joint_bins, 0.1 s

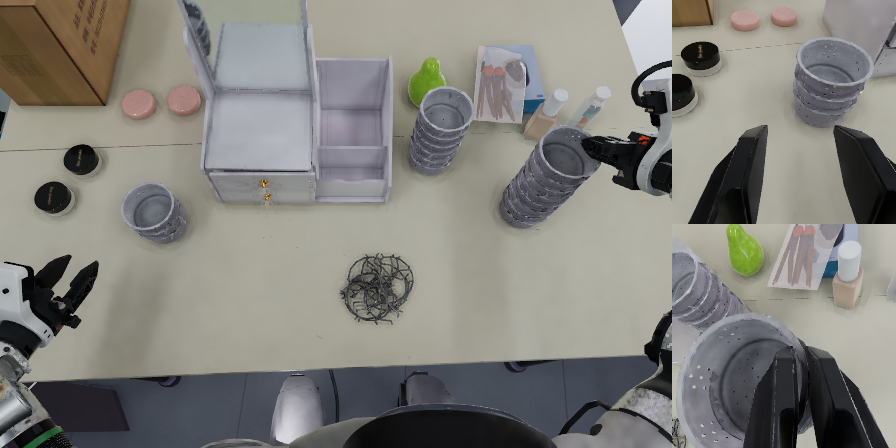R joints -63 -60 6 31 53 77 26, 396 -251 184, 68 34 -65, 19 -94 -29, 7. L joints 15 57 50 19 -33 23 -63, 227 410 108, 90 -19 -40, -18 -98 7, 37. Camera 70 62 694, 37 2 -93, 5 -100 0

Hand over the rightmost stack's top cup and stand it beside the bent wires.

126 128 128 129 128 129 129 0 129 123 129 101 121 144 140 96
